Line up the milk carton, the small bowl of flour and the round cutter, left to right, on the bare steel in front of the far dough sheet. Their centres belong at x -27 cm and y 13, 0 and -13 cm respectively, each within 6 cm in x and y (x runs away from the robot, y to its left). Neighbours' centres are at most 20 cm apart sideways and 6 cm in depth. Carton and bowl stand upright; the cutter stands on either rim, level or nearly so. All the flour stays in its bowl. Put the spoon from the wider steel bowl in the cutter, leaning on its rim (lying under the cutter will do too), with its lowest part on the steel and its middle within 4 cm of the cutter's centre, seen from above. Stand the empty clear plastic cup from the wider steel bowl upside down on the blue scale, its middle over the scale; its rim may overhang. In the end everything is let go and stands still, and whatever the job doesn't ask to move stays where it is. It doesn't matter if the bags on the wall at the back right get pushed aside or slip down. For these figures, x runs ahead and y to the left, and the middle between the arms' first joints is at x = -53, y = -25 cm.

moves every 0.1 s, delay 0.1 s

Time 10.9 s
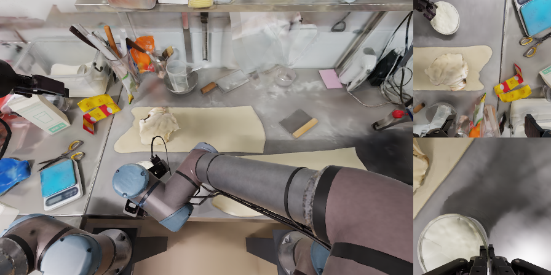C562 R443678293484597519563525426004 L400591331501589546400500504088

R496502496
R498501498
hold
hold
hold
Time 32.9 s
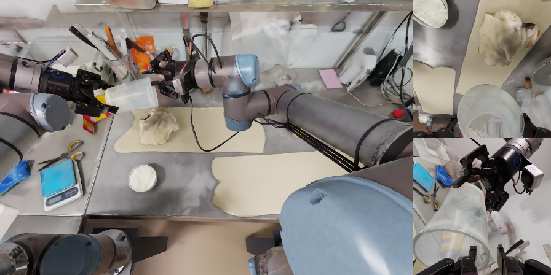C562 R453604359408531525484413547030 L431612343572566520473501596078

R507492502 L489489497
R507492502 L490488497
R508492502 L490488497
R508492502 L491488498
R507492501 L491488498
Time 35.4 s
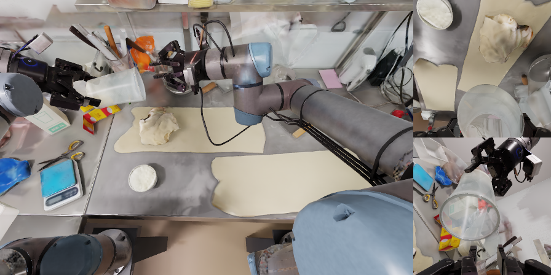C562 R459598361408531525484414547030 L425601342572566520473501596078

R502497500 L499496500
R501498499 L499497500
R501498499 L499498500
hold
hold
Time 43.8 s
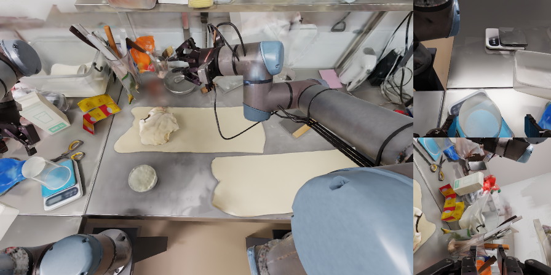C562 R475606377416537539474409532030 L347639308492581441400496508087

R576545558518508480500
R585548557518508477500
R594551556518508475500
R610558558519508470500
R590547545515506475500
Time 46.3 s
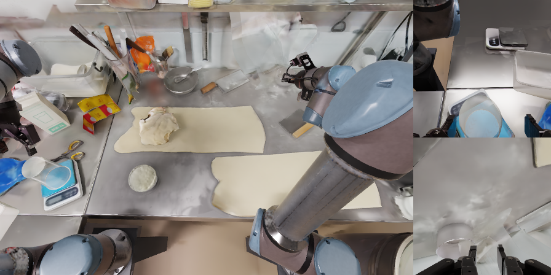C562 R590661411485571569403476504030 L347639308492581441400496508087

R500502499
hold
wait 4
R506502508500499499500
R522508528499499495500
R543517553498498489500
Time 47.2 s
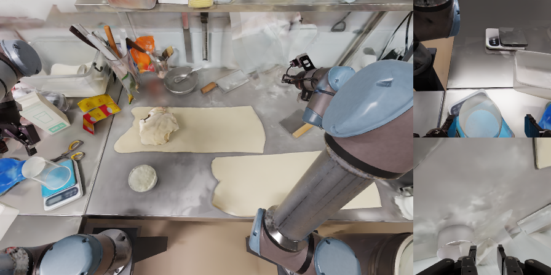C562 R591662411485571568403476504030 L347639308492581441400496508087

R564528576497498484500
R576536589496497480500
R577540588496497480500
R564535572496498483500
R545525549497498488500
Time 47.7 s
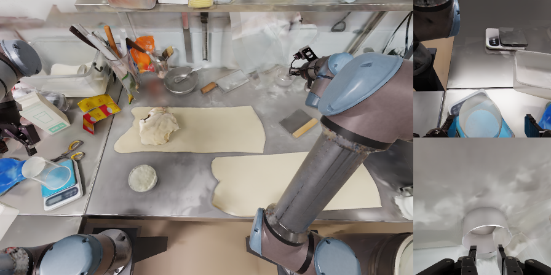C562 R610671434496575566400494502030 L347639308492581441400496508087

R527515529498499493500
R515508515499500496500
R507504507
R504502503
R502501502
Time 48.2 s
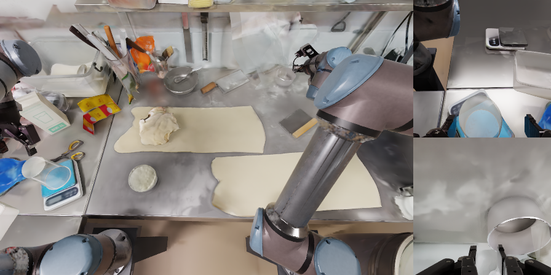C562 R617675441501577564400500501030 L347639308492581441400496508087

hold
hold
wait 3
R498504501
R497509503
R496514504
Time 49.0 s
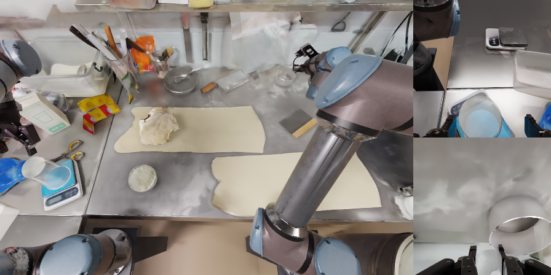C562 R617676442501577564400500501030 L347639308492581441400496508087

R497518505
R498520504
R499522503
R499521502
R500520501
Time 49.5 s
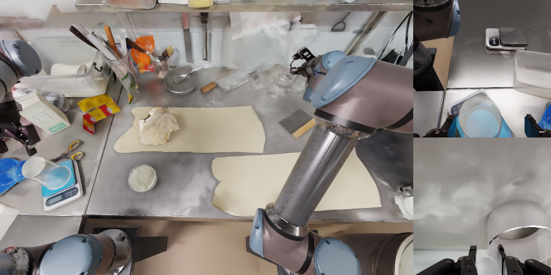C562 R616681443501577564400500501030 L347639308492581441400496508087

R500517500
R500515500
R500511500
R500507500
R500504500500500500470
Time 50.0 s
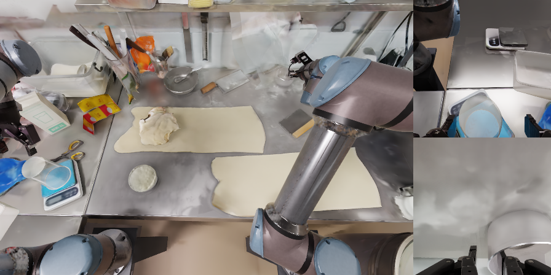C562 R616686443501577564400500501030 L347639308492581441400496508087

R500502500500500500470
R500501500500500500470
hold
R500500500500500500479
R500500500500500500493
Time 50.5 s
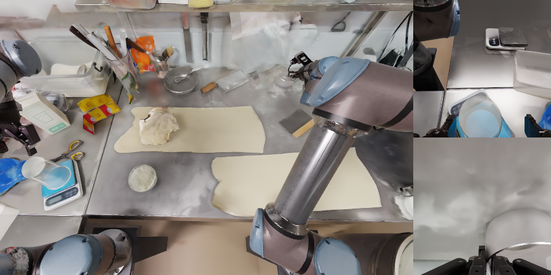C562 R616686443501577564400500501007 L347639308492581441400496508087

R505497497500500500493
R510495495500500500493
R514492492
R518491489
R519491488
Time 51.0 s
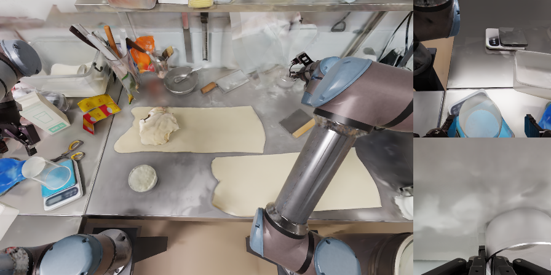C562 R619686442501577564400500501007 L347639308492581441400496508087

R520492487
R520493487
R519494488
R517493486
R516492485
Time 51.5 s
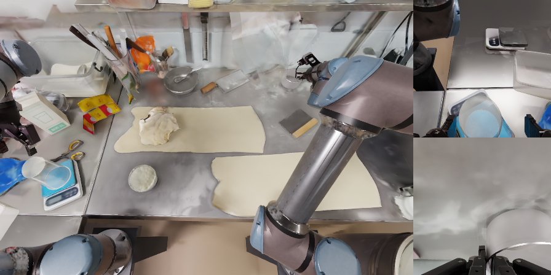C562 R624684438501577564400500501007 L347639308492581441400496508087

R515490483
R515490482
R515489482
R512491484
R503479471
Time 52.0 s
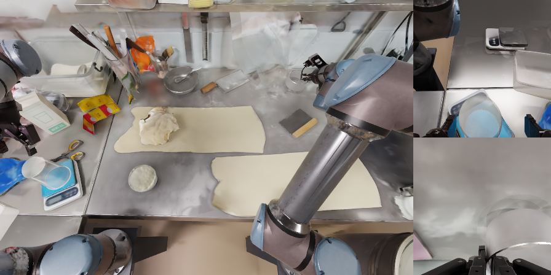C562 R629682433501577564400500501007 L347639308492581441400496508087

R494468457
R484457445
R478450437
R478455443
R479461450
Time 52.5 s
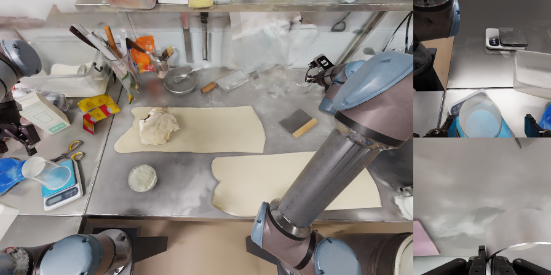C562 R625671419501577564400500501007 L347639308492581441400496508087

R485473465
R490483478
R495490487
R497495493
R499497497
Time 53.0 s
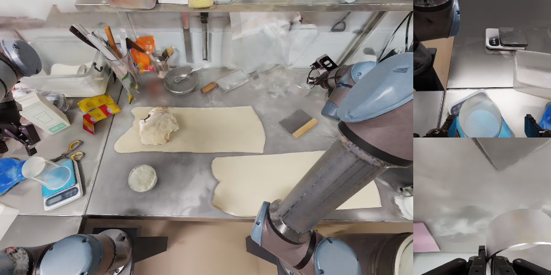C562 R621664411501577564400500501007 L347639308492581441400496508087

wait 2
R501501502
R501501502
R501501502
R501502502
R501502501
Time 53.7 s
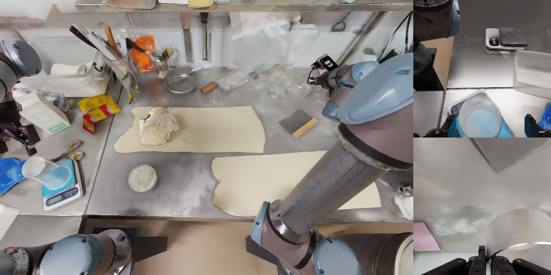C562 R621664410501577564400500501007 L347639308492581441400496508087

hold
hold
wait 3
R492500500500499500493
R470503500500496500493
R437508498500493500493
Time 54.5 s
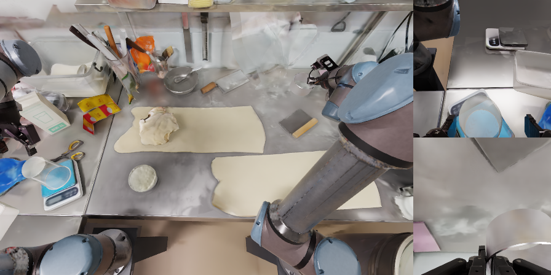C562 R621664411501577564400500501007 L347639308492581441400496508087

R396512493500488500493
R357516484499484500493
R379514484499486500493
R355516471499483500493
R392512475500487500493
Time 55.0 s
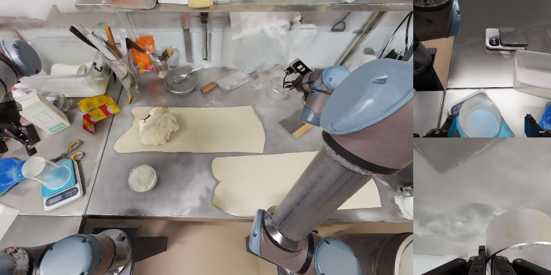C562 R588669408492577563401500488007 L347639308492581441400496508087

R364515458500483500493
R396511465500487500493
R365514443500482500493
R397511453500486500493
R369514428500482500493
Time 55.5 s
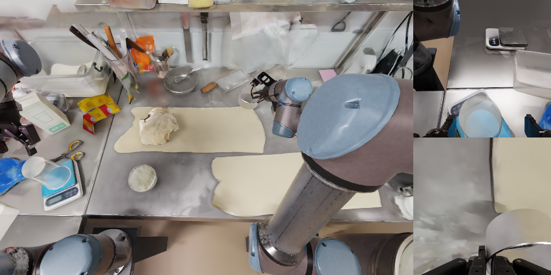C562 R551673397482577561404500471007 L347639308492581441400496508087

R401510441500486500493
R378512414500482500493
R408509431500486500493
R391511404500482500493
R419508424500486500493
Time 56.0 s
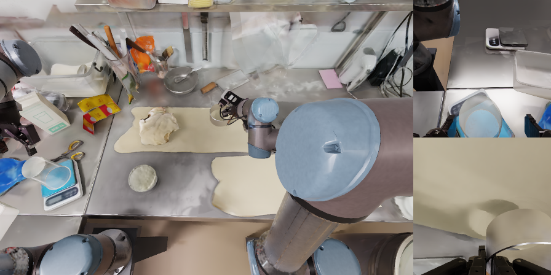C562 R517676377472577557410500456007 L347639308492581441400496508087

R407510399500482500493
R432507421500486500493
R424508398500483500493
R425508383500481500493
R441506403500485500493
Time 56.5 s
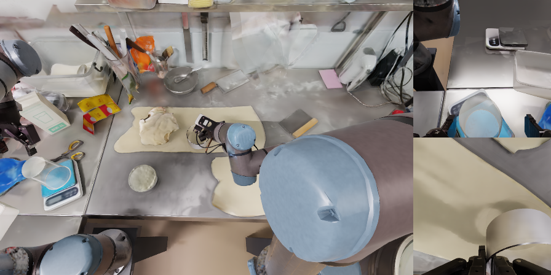C562 R492679349463577552419500441007 L347639308492581441400496508087

R445505396500484500493
R455504400500485501493
R463503406500486501493
R473502424500489501493
R483502448500492500493
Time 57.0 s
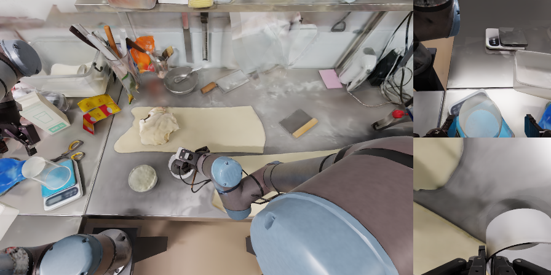C562 R477681319454577545430500429007 L347639308492581441400496508087

R491501469500496500493
R495500483
R498500492
R499500496
R500500498
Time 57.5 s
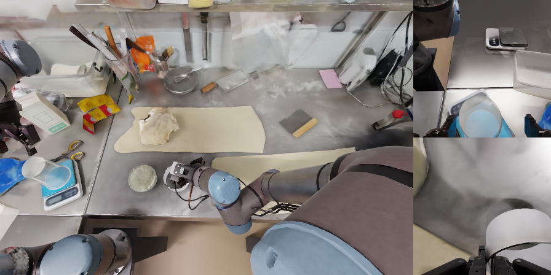C562 R474681312453577543432500427007 L347639308492581441400496508087

hold
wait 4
R500504500
R500508500
R500511500
R500514500
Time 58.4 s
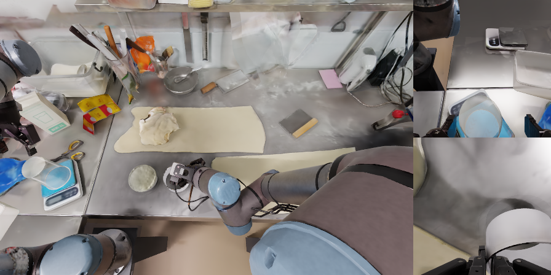C562 R474682312453577543432500427007 L347639308492581441400496508087

R500514500
R500514500
R500510500
R500507500
R500504500
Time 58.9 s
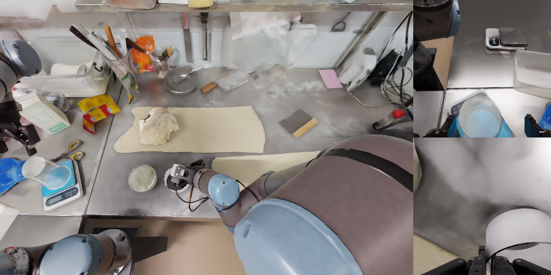C562 R474685312453577543432500427007 L347639308492581441400496508087

R500503500
R500502500500500500517
R500501500500500500517
R500501500500500500517
R500500500500500500517
